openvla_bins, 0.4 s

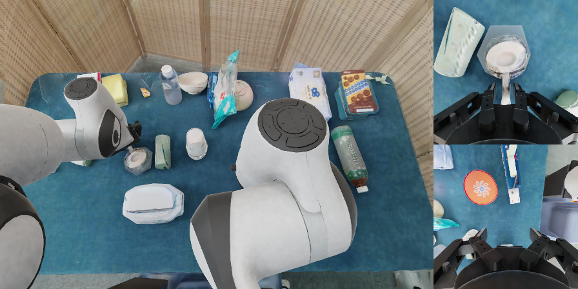R 73 98 564, -1 37 93, 2 93 -37, 85. L -295 -2 852, -1 36 93, -83 51 -21, 33. Camera 830, 1 -37 -93

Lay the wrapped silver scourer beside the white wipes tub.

128 128 128 128 128 128 255 128 128 127 128 127 128 0
